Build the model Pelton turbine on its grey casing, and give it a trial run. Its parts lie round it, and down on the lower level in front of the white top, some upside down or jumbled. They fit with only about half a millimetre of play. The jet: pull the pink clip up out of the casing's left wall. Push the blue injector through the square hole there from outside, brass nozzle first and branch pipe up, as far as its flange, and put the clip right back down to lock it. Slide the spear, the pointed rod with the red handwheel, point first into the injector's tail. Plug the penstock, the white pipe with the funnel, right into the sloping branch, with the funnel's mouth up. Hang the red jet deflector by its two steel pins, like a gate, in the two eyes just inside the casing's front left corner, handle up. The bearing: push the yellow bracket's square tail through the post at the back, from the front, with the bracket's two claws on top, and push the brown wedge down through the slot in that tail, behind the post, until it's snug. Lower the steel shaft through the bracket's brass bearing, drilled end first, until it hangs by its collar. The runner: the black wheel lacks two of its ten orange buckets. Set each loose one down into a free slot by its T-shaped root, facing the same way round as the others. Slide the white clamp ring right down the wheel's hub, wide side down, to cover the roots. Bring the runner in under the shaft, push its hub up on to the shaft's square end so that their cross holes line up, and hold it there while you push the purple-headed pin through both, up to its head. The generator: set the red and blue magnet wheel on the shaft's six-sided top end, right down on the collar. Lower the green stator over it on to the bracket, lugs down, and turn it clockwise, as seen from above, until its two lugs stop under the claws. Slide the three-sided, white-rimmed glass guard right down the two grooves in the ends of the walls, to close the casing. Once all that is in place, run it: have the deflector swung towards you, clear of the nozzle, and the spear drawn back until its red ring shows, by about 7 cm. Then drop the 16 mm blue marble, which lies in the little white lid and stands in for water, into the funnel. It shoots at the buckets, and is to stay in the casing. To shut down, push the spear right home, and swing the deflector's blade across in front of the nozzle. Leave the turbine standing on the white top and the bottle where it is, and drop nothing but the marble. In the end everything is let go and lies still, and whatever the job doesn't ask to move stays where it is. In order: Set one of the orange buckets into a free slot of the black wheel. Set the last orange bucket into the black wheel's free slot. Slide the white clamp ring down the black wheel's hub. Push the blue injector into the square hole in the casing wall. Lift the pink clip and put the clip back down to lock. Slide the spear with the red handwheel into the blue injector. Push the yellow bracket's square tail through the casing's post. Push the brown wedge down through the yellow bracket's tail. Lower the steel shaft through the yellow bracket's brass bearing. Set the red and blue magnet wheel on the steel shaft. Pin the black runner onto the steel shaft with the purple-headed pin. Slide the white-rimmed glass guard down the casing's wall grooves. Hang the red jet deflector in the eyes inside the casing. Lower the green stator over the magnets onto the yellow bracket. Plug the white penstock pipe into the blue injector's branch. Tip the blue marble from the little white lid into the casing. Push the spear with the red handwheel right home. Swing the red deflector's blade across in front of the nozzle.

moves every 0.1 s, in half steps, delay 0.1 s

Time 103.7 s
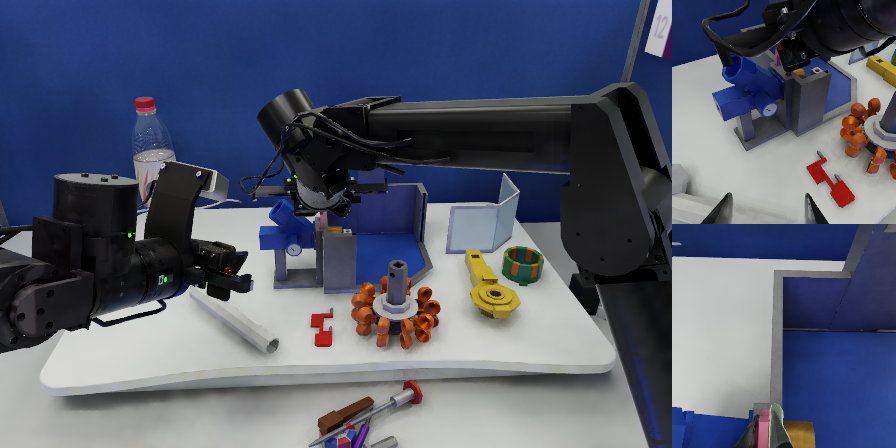C528 R495586420496561579600502504004 L470579379547535581587499450037

R500506498
R500506498
R500510498
R500512498
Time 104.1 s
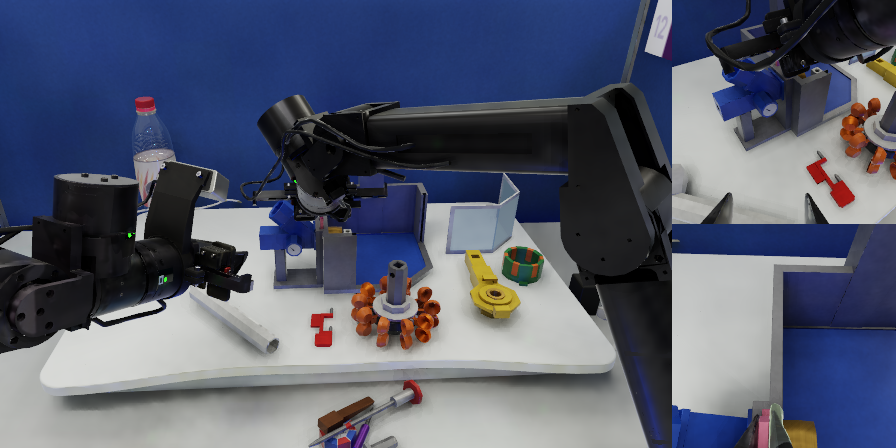C528 R495588420496561579600502504004 L470579379547535581587499450037

R500512498
R500512498
R500512498496498500496
R500512496
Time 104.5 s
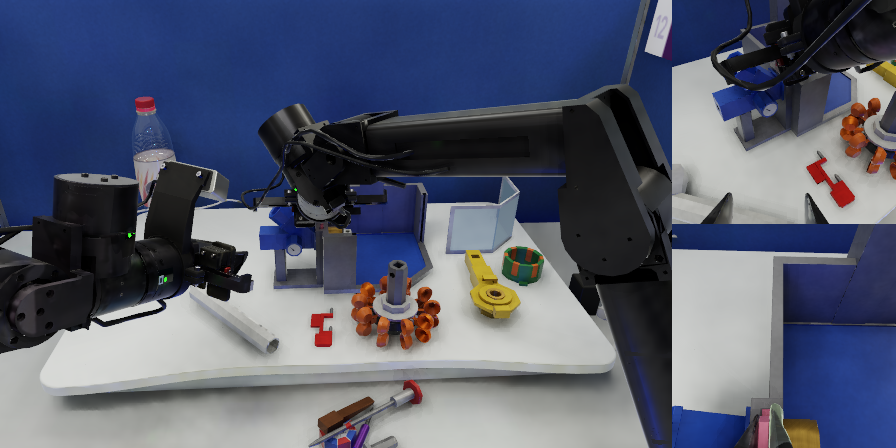C528 R495590420496560580600502504004 L470579379547535581587499450037

R500516496494498498496
R500516496494498498496
R500514496494498498496
R500510498496498500496
R500504500498498500496
hold
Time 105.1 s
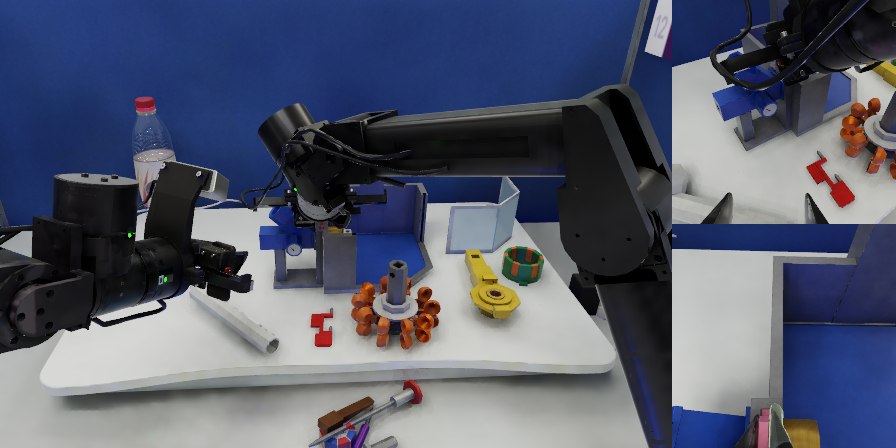C528 R495590420496561579600502504004 L470579379547535581587499450037

R500504498
R500504498
R500504500
R500504500
R500504498
R498504498
R498504498
R498504498
R498504498
R498504498
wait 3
R500500500500500500516 L500498472489498509482
R500498500500500500516 L501496446477498517482
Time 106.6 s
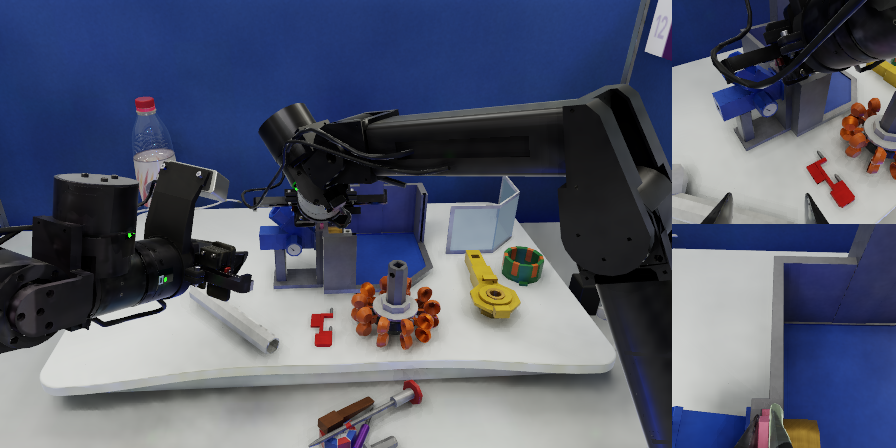C528 R495590420495561579600503504006 L470579378546537581587499450033

R503480482502502500512 L512502435473502522490
R506458464504504500500 L520518433472506528500
R514434459506504500500 L531532444476512529500
R524420465506504500500 L539534458482514525500
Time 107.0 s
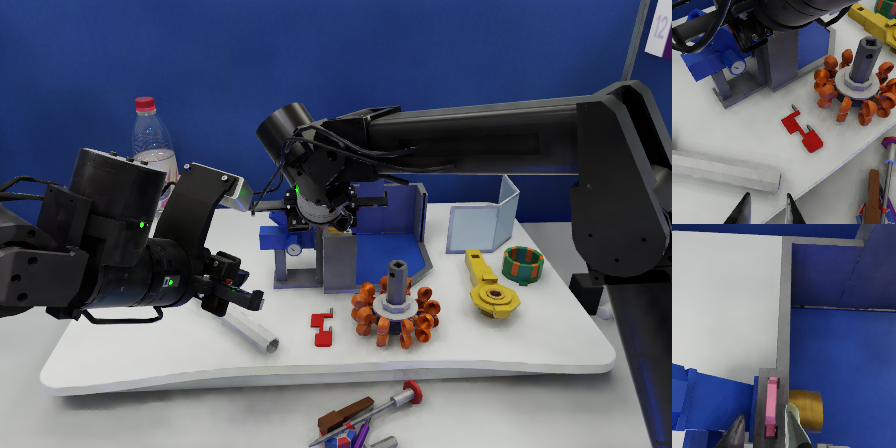C528 R495588414493563577600502507019 L475579366544555572584504446019

R527434480506506498500 L534526472489512517500
R529438488506506498500 L539524476491514515500
R529436488506504500500 L550528475491516517500
R527440492506504500500 L545526479491514517500
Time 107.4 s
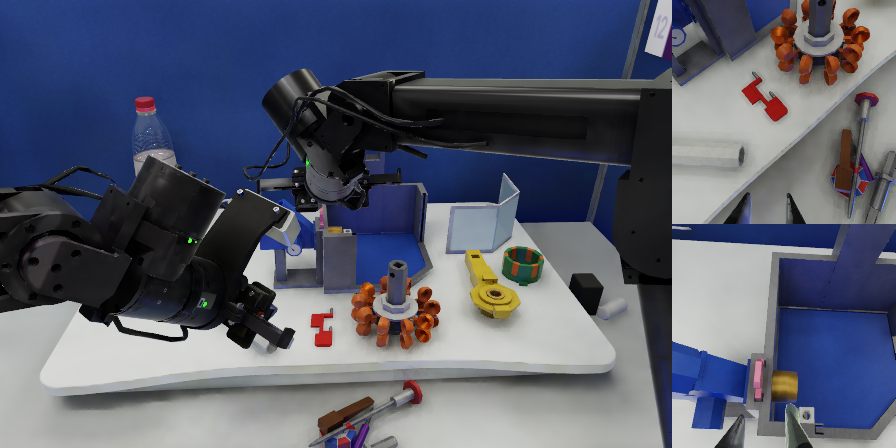C528 R498578409494564577600501507019 L483586360543566561576510436019

R522444495506504500500 L543526481493514518500
R520452495 L551528481495514522500
R520456497 L545526481495512520500
R518456499 L545528487495510522500
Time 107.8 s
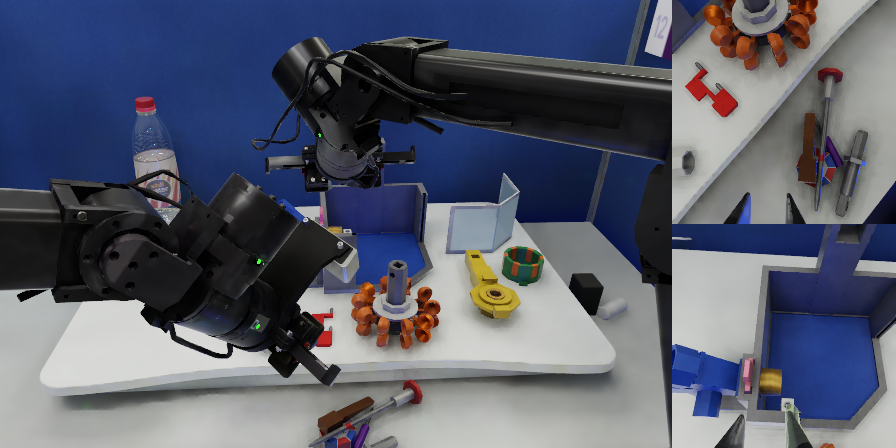C528 R501571407494564577600502507019 L494592356540575552567515427019

R518460499504502500500 L551532489494508526500
R516464499 L545528491497506524500
R512472503 L542528499496502526500
R506480504506502500500 L548532505498500532500
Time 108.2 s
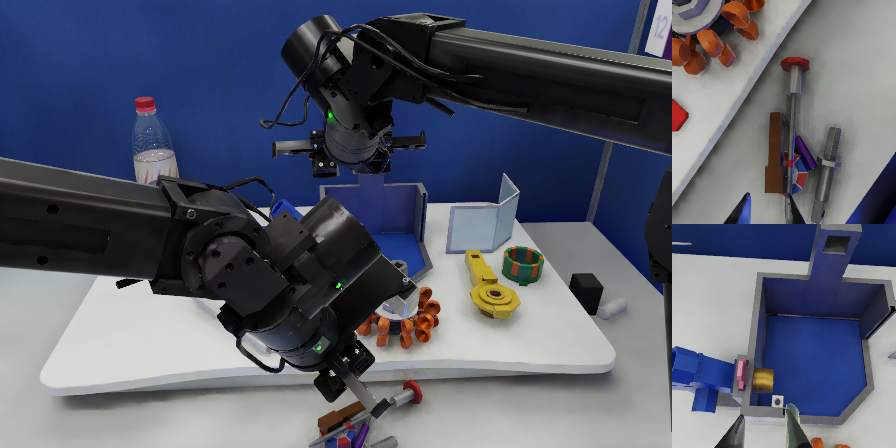C528 R503567406493564576600501508019 L504598354532583547559521422019

R506484504506504500500 L534526504498498526500
R506482504506504502500 L527526510500494528500
R506482506506504502500 L535526522504490534500
R504484504506504502500 L541534524506490538500
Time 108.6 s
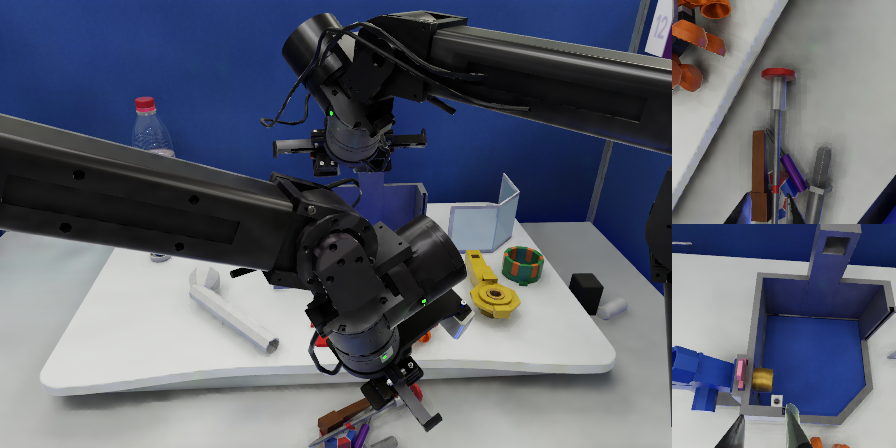C528 R504566406493564576600501508019 L514604356516588545555530422019

R504486504506504500500 L529530522506490536500
R504488504 L515518517506492526500
R502492504 L507514514507494522500
R500496502 L507512514507494518500
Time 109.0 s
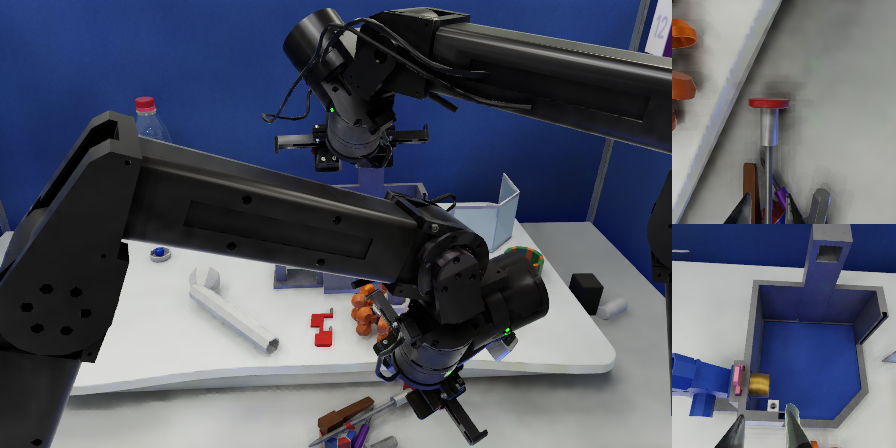C528 R504565407494563578600501507019 L521611359497588547551542425019

L505512514505496516500
L503508512505496514500
L497506510505496510500
L491508510504498506500
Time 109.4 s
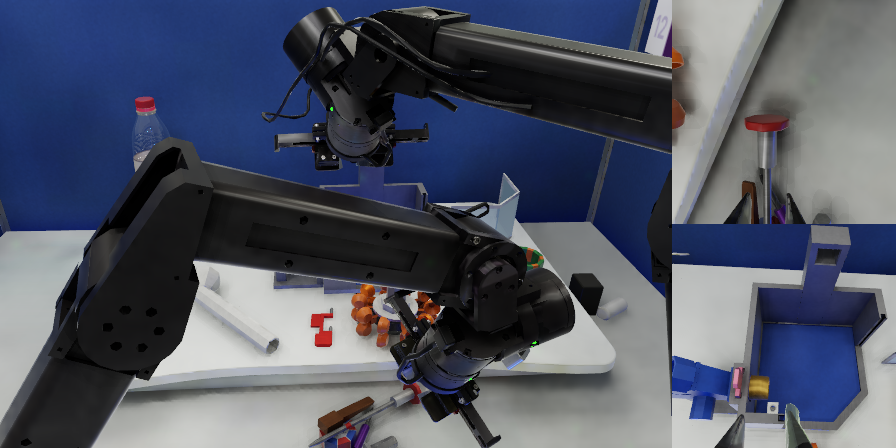C528 R504564407494562578600501506019 L524614362489587549548547426019

L491506510
L493508512
L493508512
L494506508
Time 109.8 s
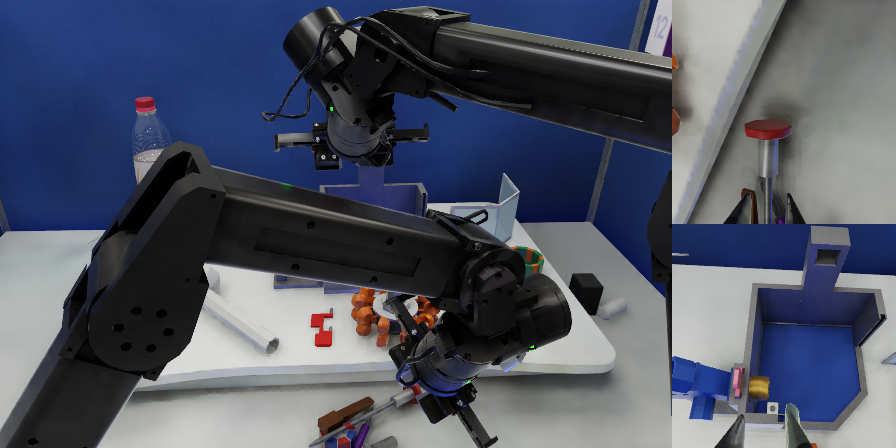C528 R504564407494562578600501506019 L523616363488586549549548427019

L494500504
L496498502
L494498502
L496498502
L496496502
L496496502
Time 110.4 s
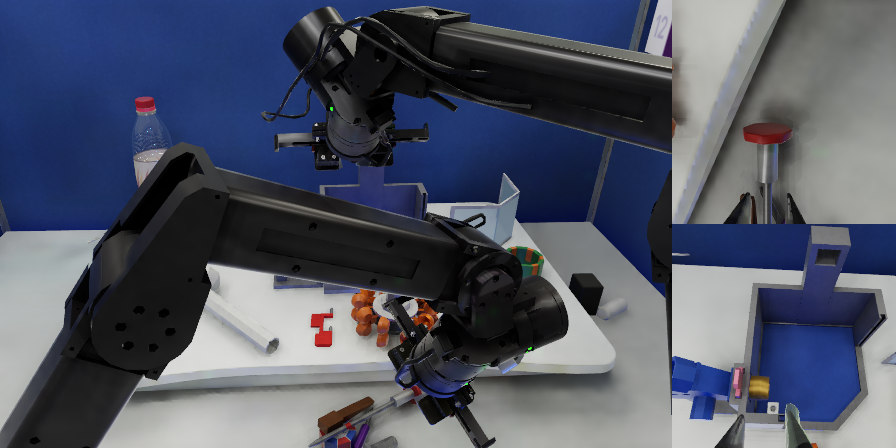C528 R504564407494562578600501506019 L523617364488586549549548427019

L496496502
hold
hold
hold
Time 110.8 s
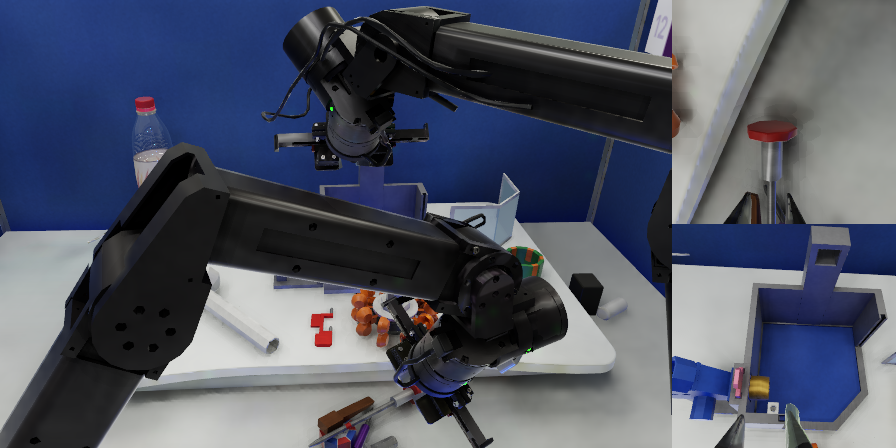C528 R504564407494562578600501506019 L522617364487586550548549427019

hold
L500514508
L497526516
L497526514
L497524514
L499522512
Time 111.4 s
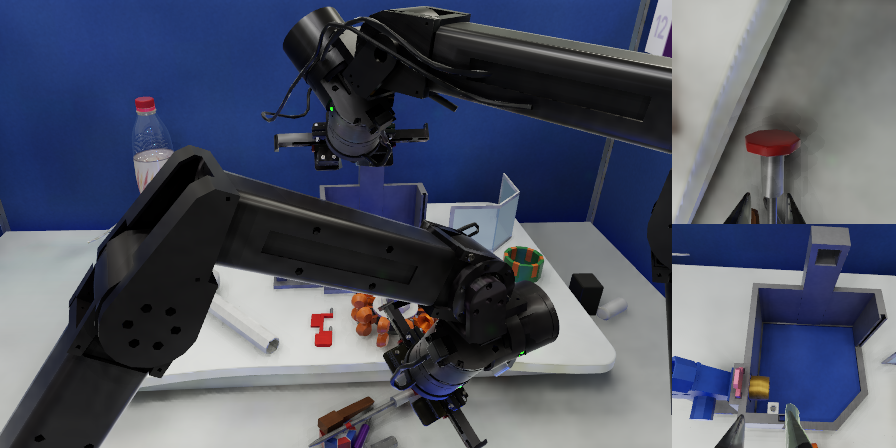C528 R504564407494562578600501506019 L522620366487586550548549428019

L497520512
L497518510
L500516508
L500518508
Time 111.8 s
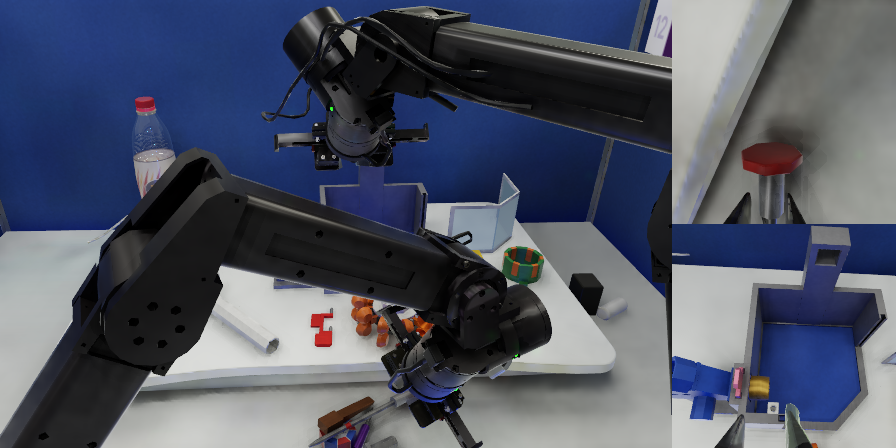C528 R504564407494562578600501506019 L522623368487586550548550428019

L497518510
L497518510
L500514506
L500510502
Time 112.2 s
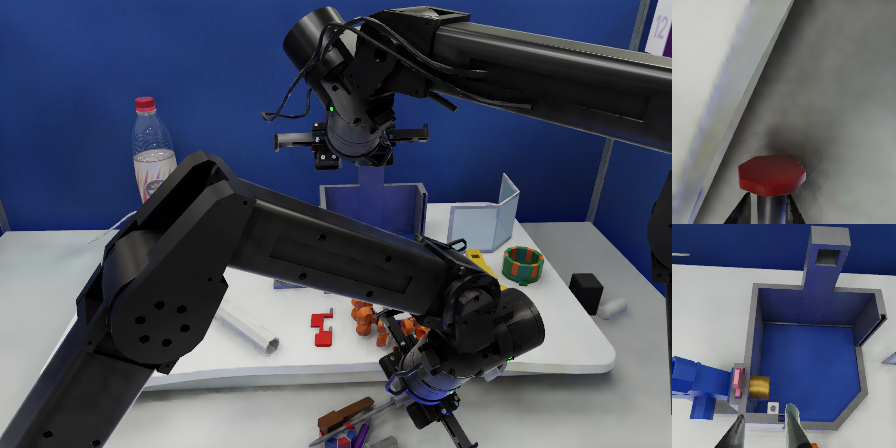C528 R504564407494562578600501506019 L521625369487586550548550428019

L500506500
L500506500
L500506500
L500506500
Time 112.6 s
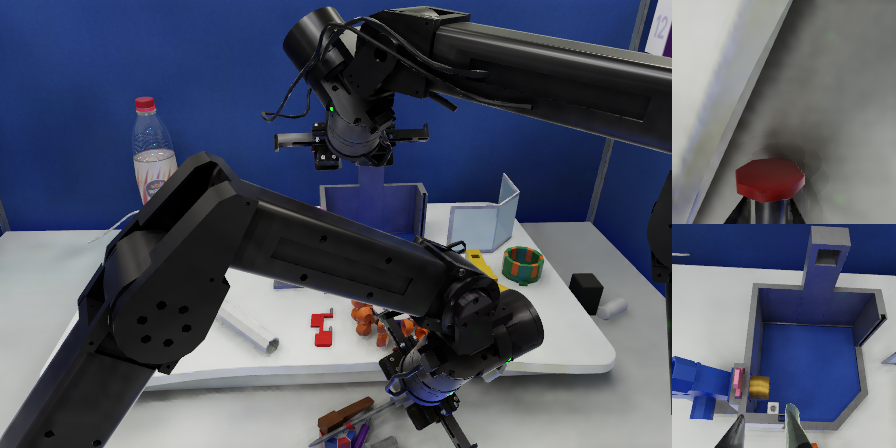C528 R504564407494562578600501506019 L521625369487586550548550428019

hold
hold
L500502500496500500481
L500502500498500500481
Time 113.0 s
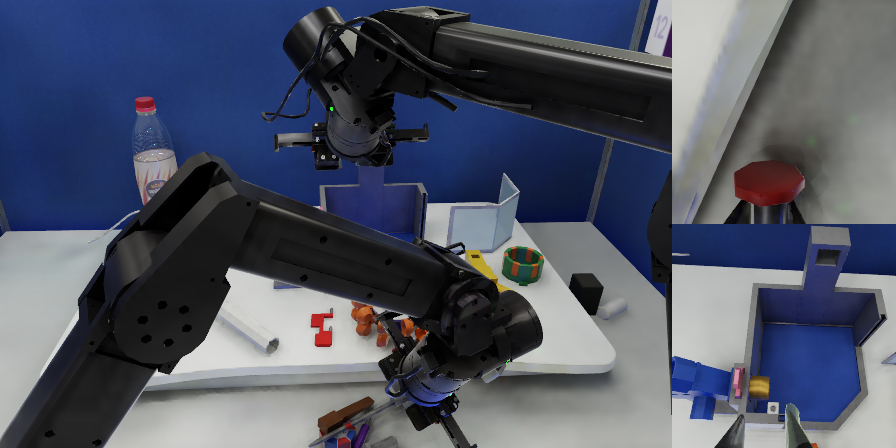C528 R504564407494562578600501506019 L521626369487586550548549428016

L500500500498500500487
L500500500500500500488
L500500500500500500488
hold
L501494490
L501486480
L500476468
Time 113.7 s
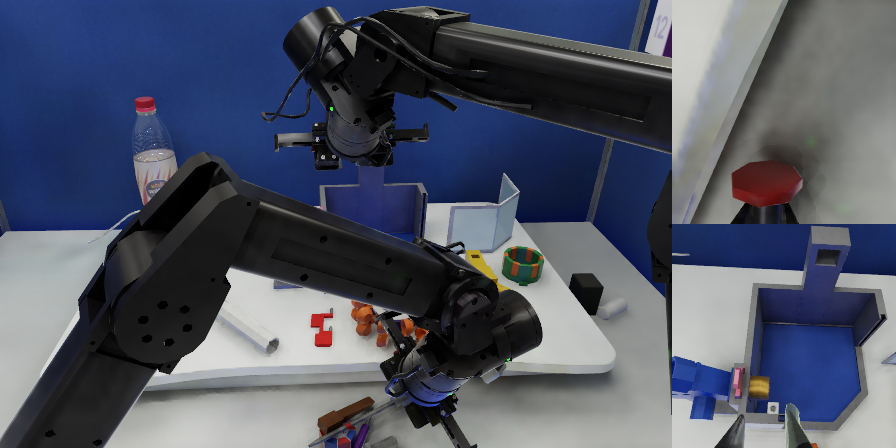C528 R504564407494562578600501506019 L521626369487586549548549427014

L500466462
L500444470
L499430478
L499422490
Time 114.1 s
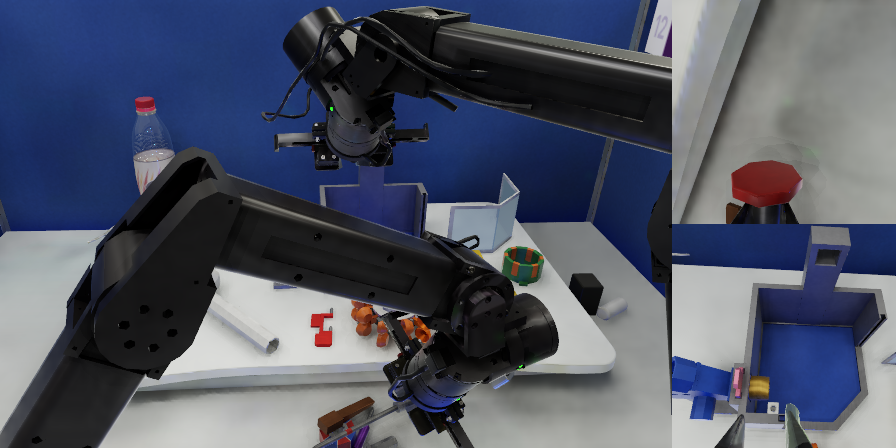C528 R504564407494562578600501506019 L521620363487586549547549426014

L498422494
L496450496
L496476496
L496490496
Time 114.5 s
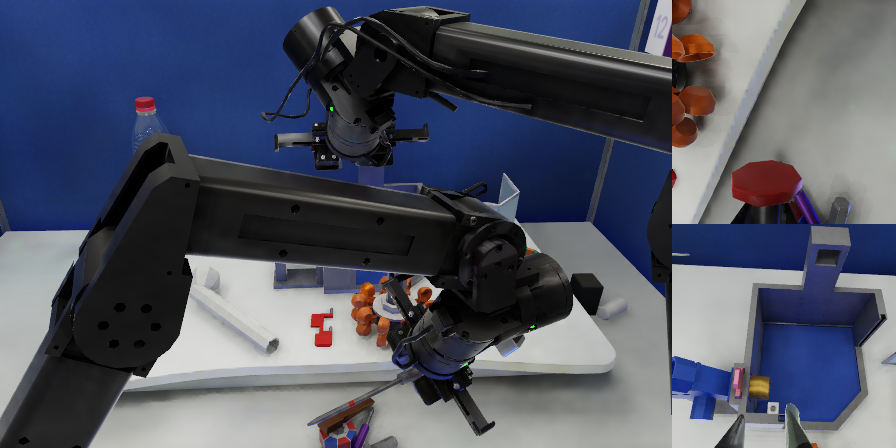C528 R504564407494562578600501506019 L521610362487586549548549427014

L500492498
L500492498
L500494500
L500494502
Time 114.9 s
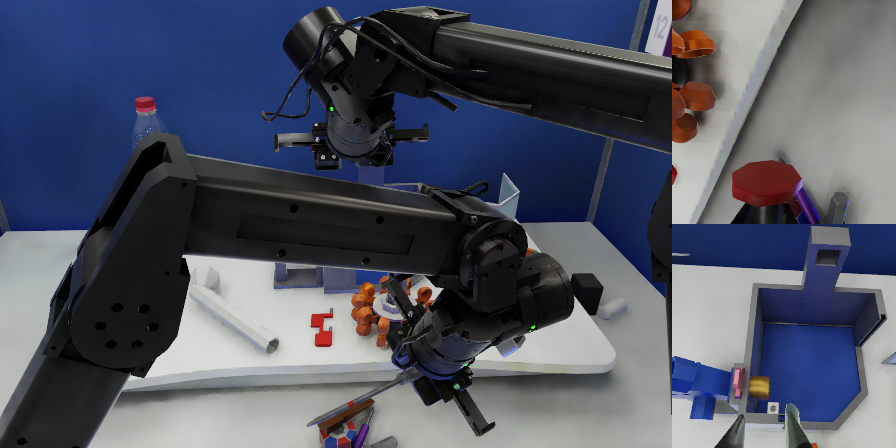C528 R504564407494562578600501506019 L521609362487586549548548427014

hold
hold
hold
hold
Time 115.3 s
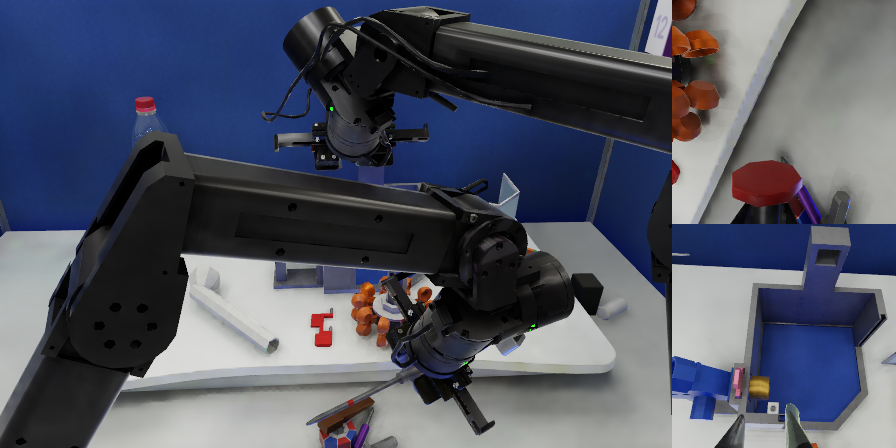C528 R504564407494562578600501506019 L521609362487586549548549427013

R491486481500492500500 L478494497505490490490
R482474463502484500500 L456486491511480479490
R475462444502478502500 L454480493514476473490
R473460440502474500500 L462482498514476471490
R479474451500478498500 L472490500509482479490
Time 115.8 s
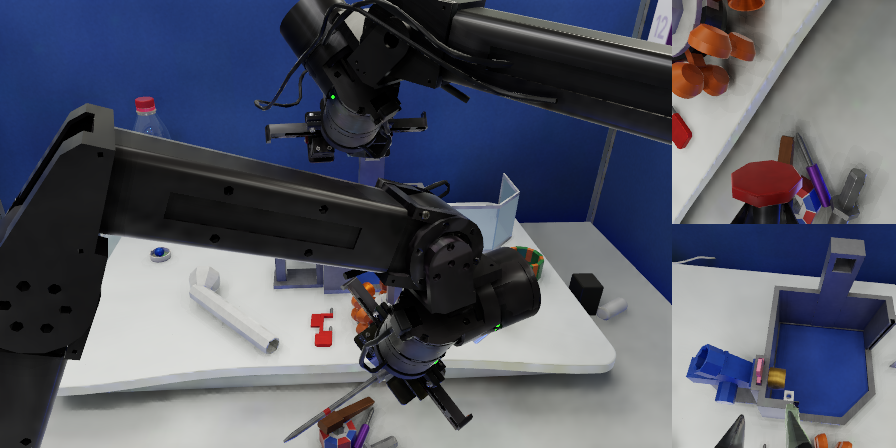C528 R501558400486560579599503515019 L513605360491584553561547436013

R481476451498478498500 L470492504509480479490
R477472445498474498500 L464492506509478477490
R479474451500476500500 L470492506507482480490
R481472453502478500500 L467492510505478478490
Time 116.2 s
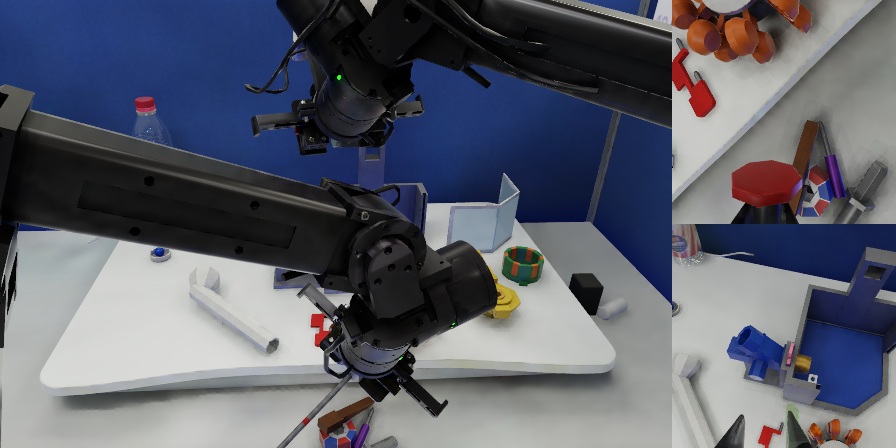C528 R496552391475559577596503529019 L506603360495582557574541447013

R479472453502478500500 L459494512506474474490
R477474451500476500500 L453492517506470470490
R481474457500480500500 L455492519504470468490
R484480465500482498500 L457494521504470468490
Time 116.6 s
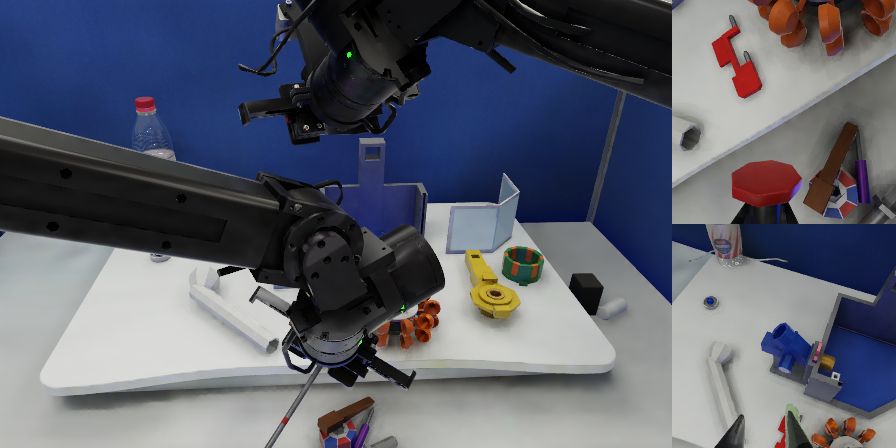C528 R492545381464557574591503542019 L495600362498580560589529464013

R486486467500484498500 L457498521502472468490
R493494480498490498500 L459498524502470468490
R497498490 L461498524502470468490
R500504496 L461500524504472468490
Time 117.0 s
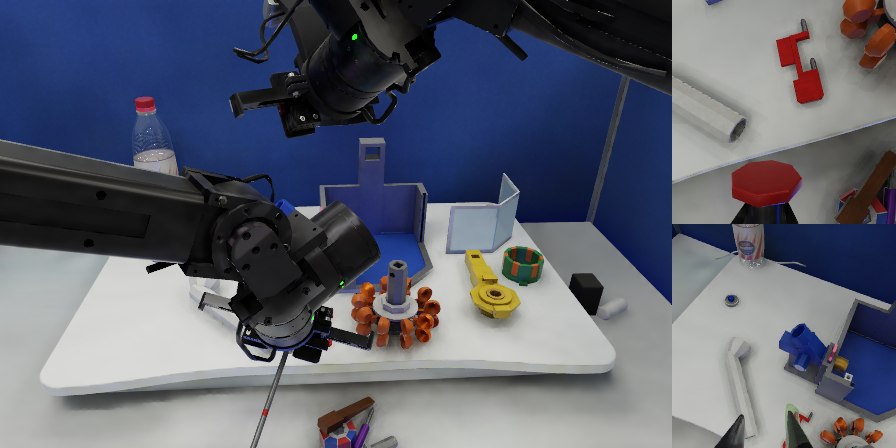C528 R491542378460556572588503547019 L486599366501578562597514481013

R498506498 L460500526504472468490
R498508498 L460498526504472468490
R498508498 L462498528504470470490
R498506498 L462498528506470470490
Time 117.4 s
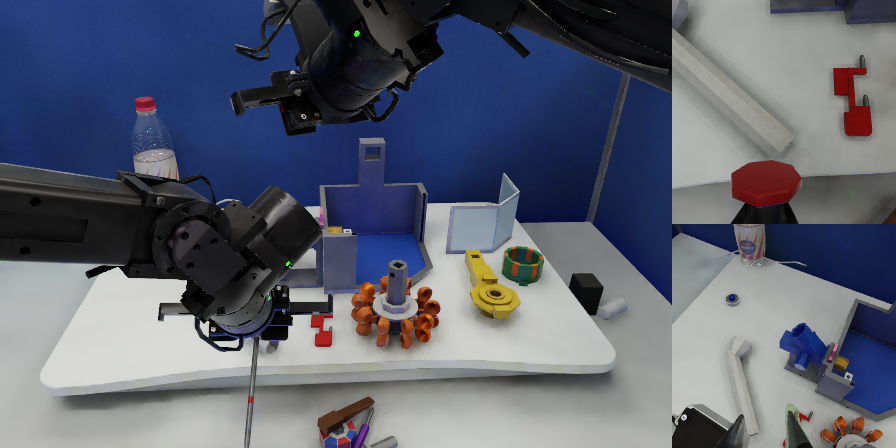C528 R491542377459557572588503548019 L474598371502576565600494504013

R498504500 L462498528506472470490
L462498528508472468490
L464498530508472468490
L464498532508472470490
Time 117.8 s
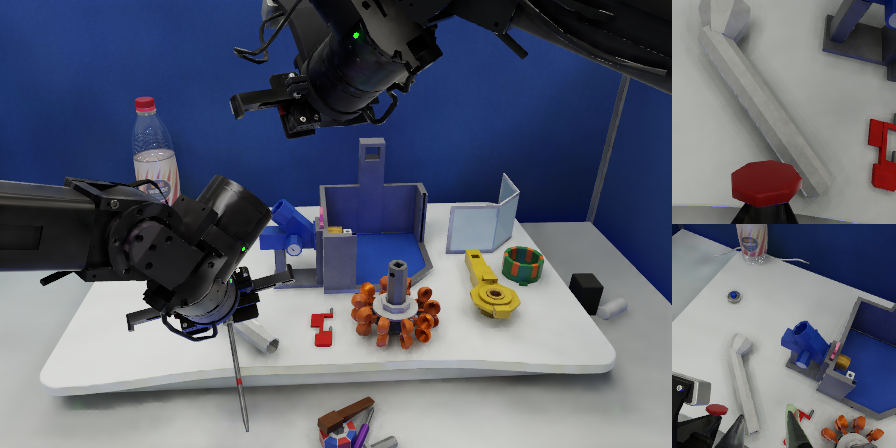C528 R491543377459557571588502548019 L465597376501572569594477523013

L464496532510470471490
L464496534510470471490
L466496536512472471490
L466496536512472471490
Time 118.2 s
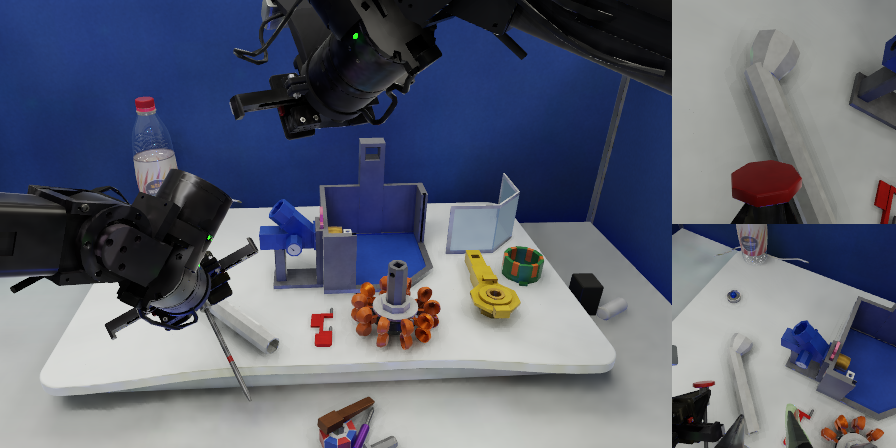C528 R490543377459557571588502548019 L457596380497568573584462538013

L466496538514472471490
L468498540514472473490
L467498542514472473490
L467498544514472473490
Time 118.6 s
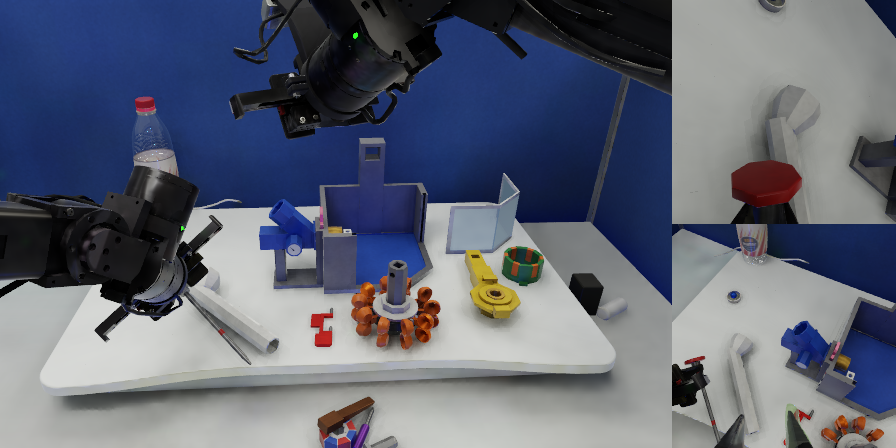C528 R490543377459557571588502548019 L447596387491562578566445551014

L467500544516472471490
L469500546516472471490
L471500550516472473490
L473498554518472473490
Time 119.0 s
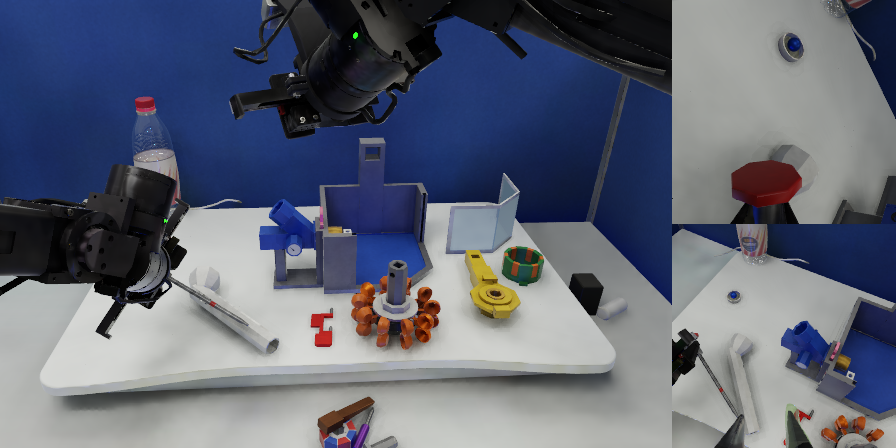C528 R490543377459557571588502548019 L440597393485558580547433558014

L473496556520472473490
L470494558520470473490
L468496558520470473490
L470496558522472473490
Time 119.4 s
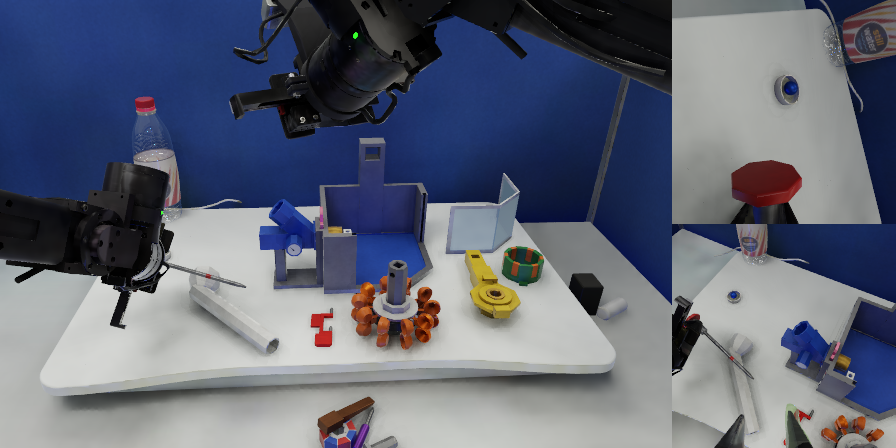C528 R490543377459557571588502548019 L433597404477553581522421558013

L475496553520476475490
L484494541517482481490
L500494534515486485490
L512496531513488489490
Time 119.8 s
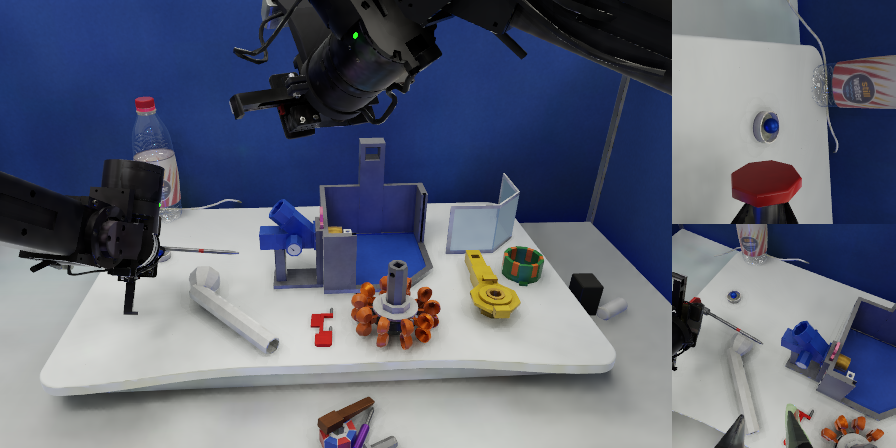C528 R490543377459557571588502548019 L430598410472549582505415553013

L516496529511492489490
L511498521508496492490
L511498513506498496490
L515498509
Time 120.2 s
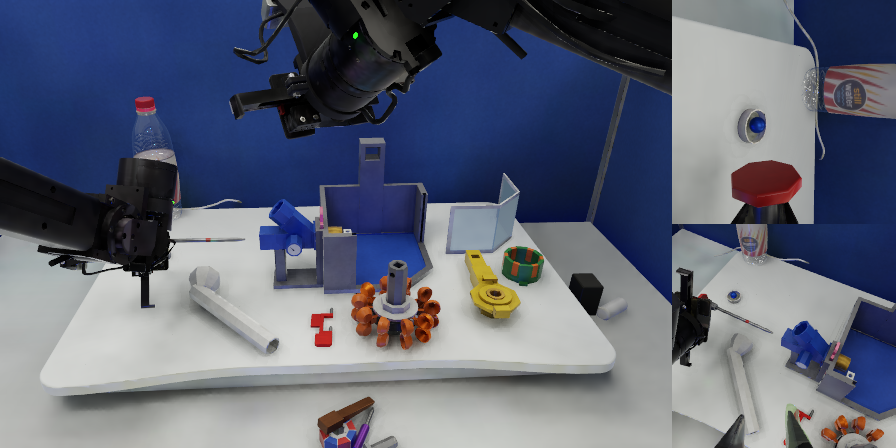C528 R490543377459557571588502548019 L431598413469547583499413549014

L519496509
L519498509
L520502507
L512504505
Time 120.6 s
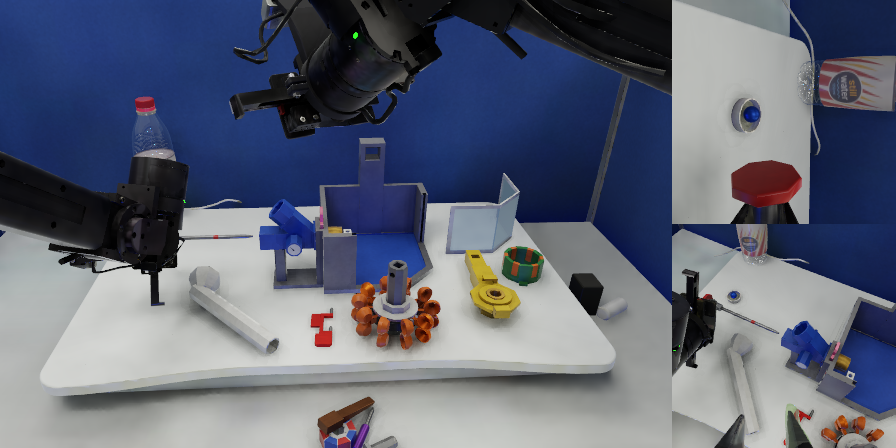C528 R490543377459557571588502548019 L435597414469546583498412548014

L506502504
L504502506
L504502506
L504502506
L504502504
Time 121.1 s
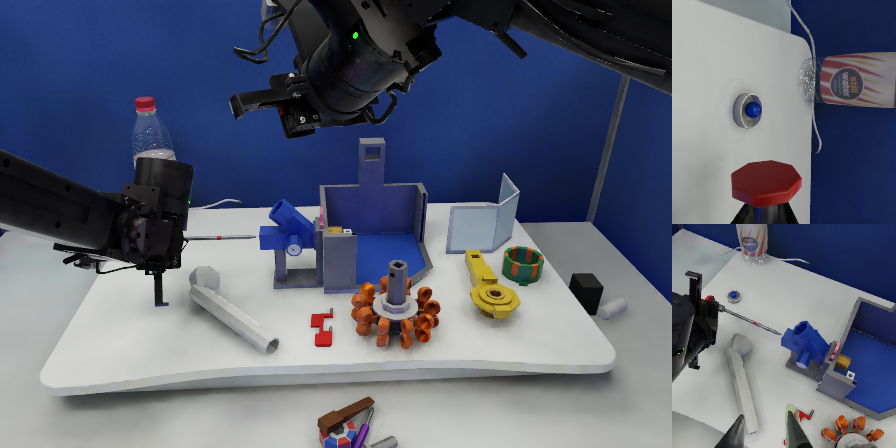C528 R490543377459557571588502548019 L435598414469547583498413548014

L504500504
L504498504
hold
hold
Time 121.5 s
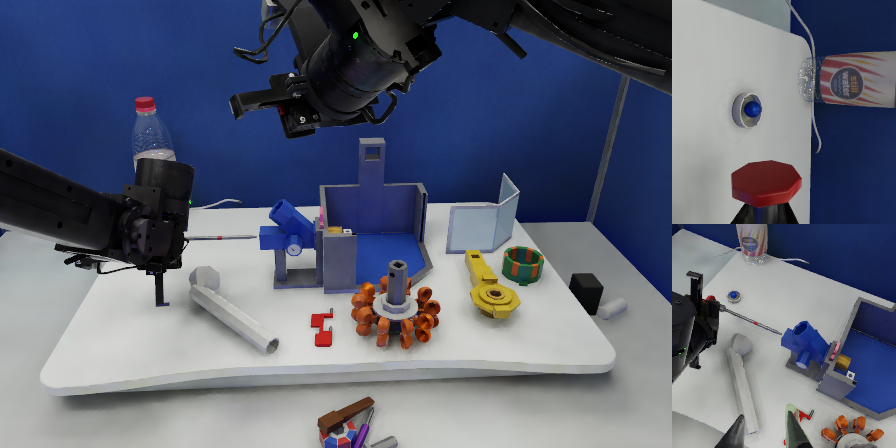C528 R490543377459557571588502548019 L435598414469546583498412548014

hold
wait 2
L502500498
L504502496498502500490
L504502498
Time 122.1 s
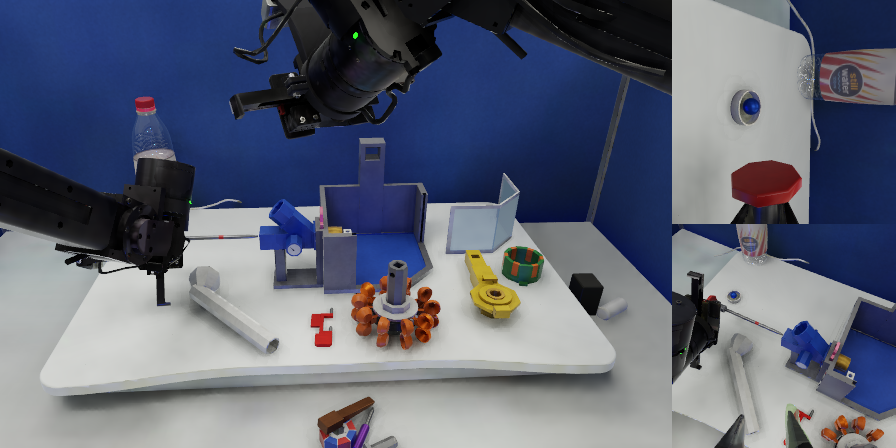C528 R490543377459557571588502548019 L436598415470546584498412548014

L504502498
L504502496
L502502496
L502502496
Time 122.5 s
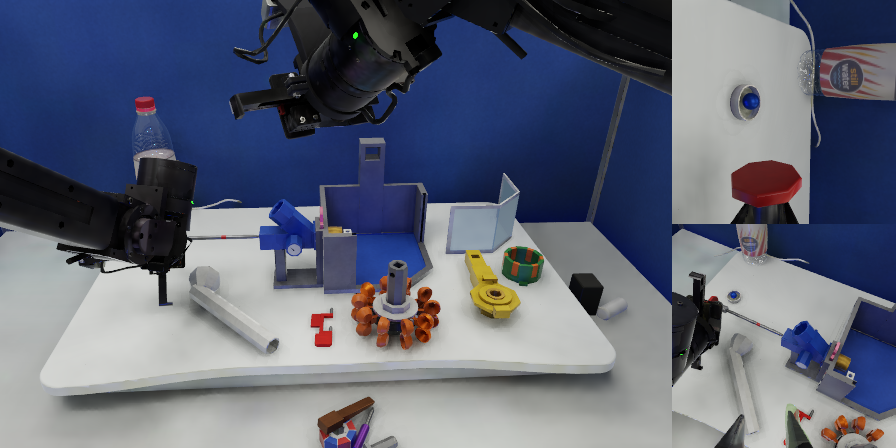C528 R490543377459557571588502548019 L437598415471546584498412548014

L504502498
L504502498
L504500498
hold
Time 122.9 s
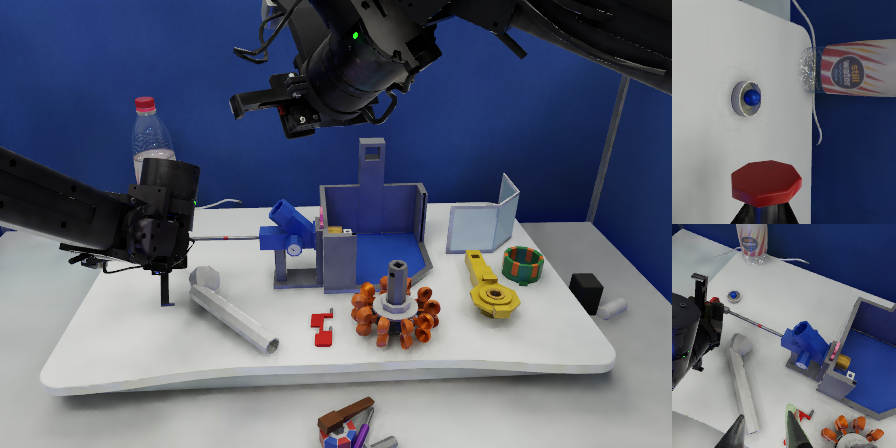C528 R490543377459557571588502548019 L438598414471547584499413548014

L502500498
L504500498
L504500498
L504502498
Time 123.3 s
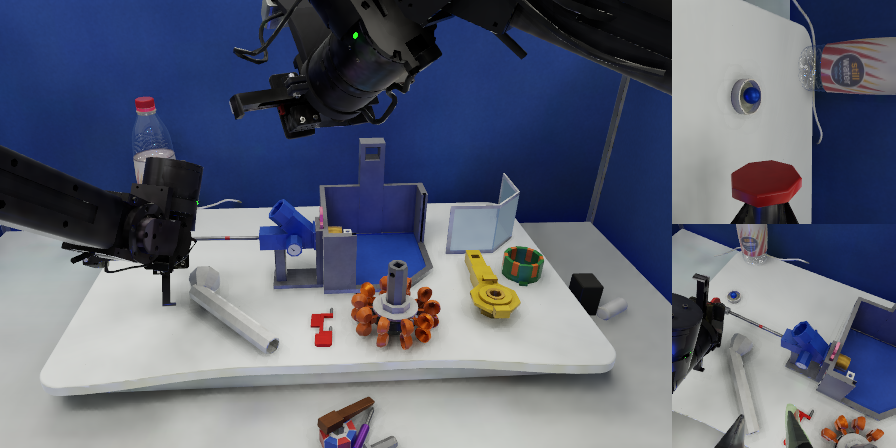C528 R490543377459557571588502548019 L438598414471547583499413549014

L506502498
L504500498
hold
hold
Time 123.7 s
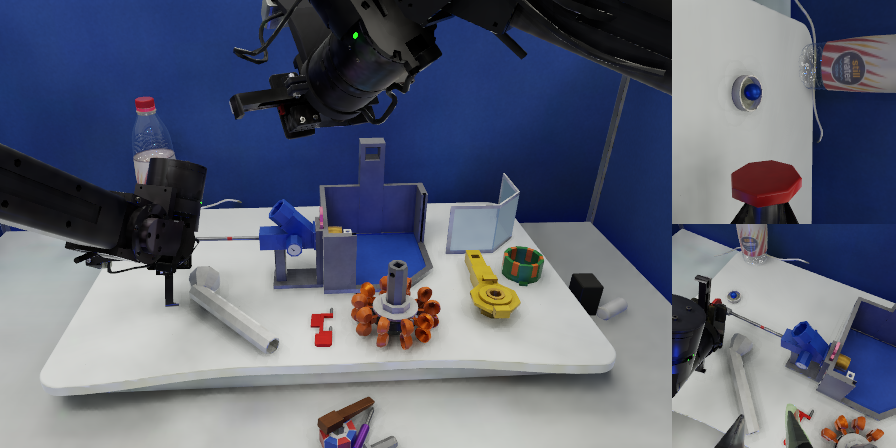C528 R490543377459557571588502548019 L439598414471547583499413549014

hold
L512502501
L524502501
L546502503
L560500504
L570500502
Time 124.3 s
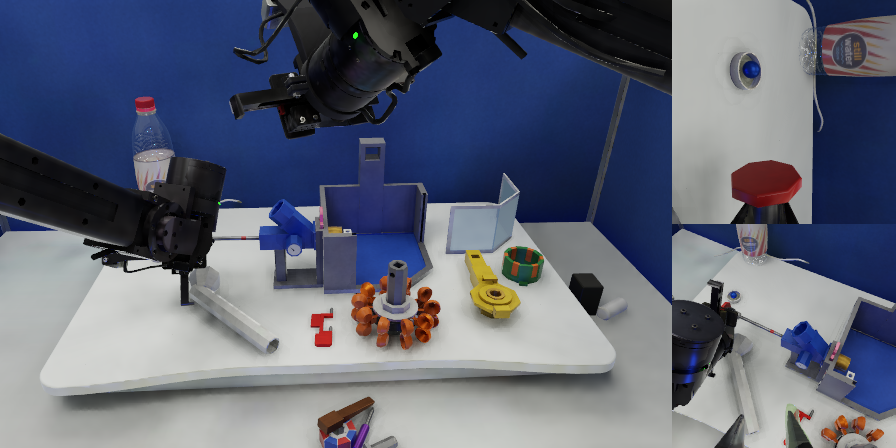C528 R490543377459557571588502548019 L446598415471547584499413549014

L570502500
L544502499
L538502500
L546502503
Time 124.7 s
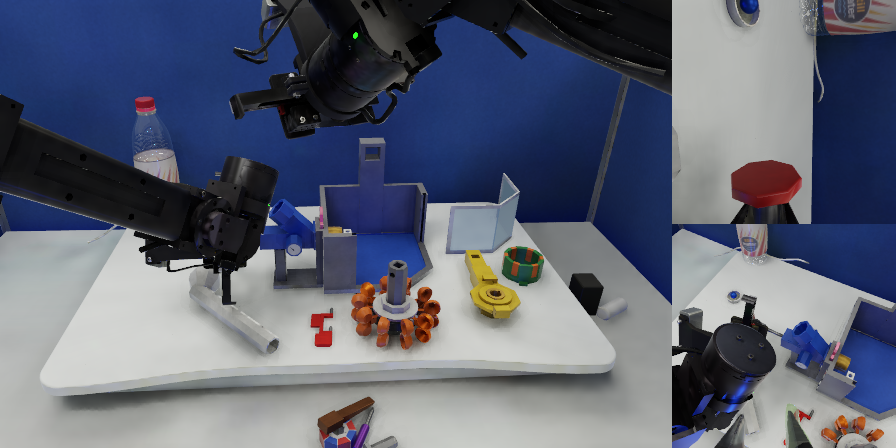C528 R490543377459557571588502548019 L458598416471547584499413549014

L546502501
L530500498
L510500499
L504500498
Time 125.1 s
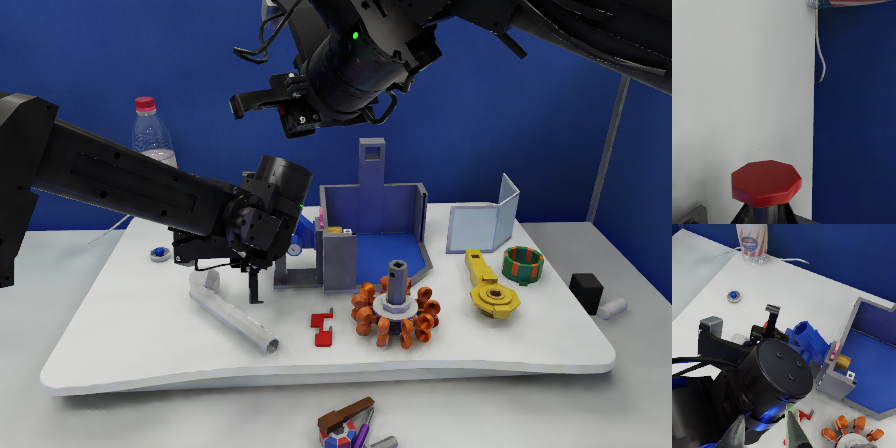C528 R490543377459557571588502548019 L466598416472547584499413549014

hold
L496500500
L488500499
L478500497
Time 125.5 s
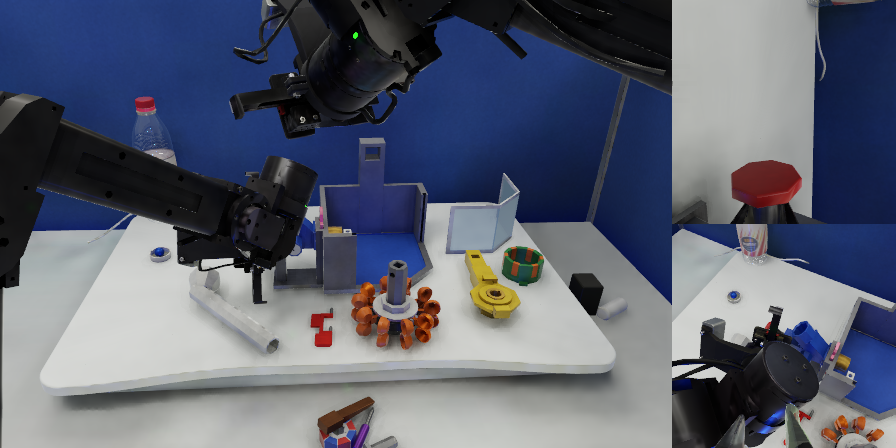C528 R490543377459557571588502548019 L467598416472547583498413549014

L456500495
L442498497
L456498497
L464498498
